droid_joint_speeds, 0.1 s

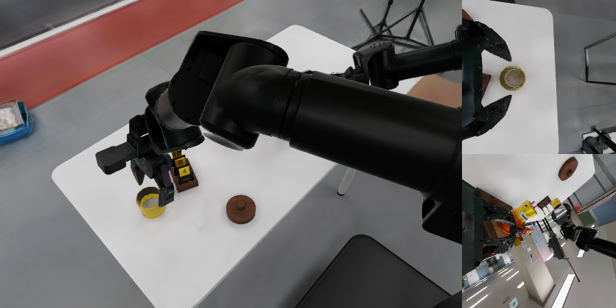R joints -32 -43 60 -76 19 -27 -13, 535 -62 163, 64 77 -8, 41 -25 88, 28. L joints 84 160 28 -55 -134 -19 46, 549 366 45, 0 25 -97, 100 -2 -1, 90. Camera 73 535 789, 45 -44 -77, -70 -71 0

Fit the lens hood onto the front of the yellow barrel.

[0.00, 0.00, 0.00, 0.00, 0.00, 0.00, 0.00, 1.00, 0.12, 0.03, 0.01, 0.17, -0.01, 0.07, 0.01, 0.03]
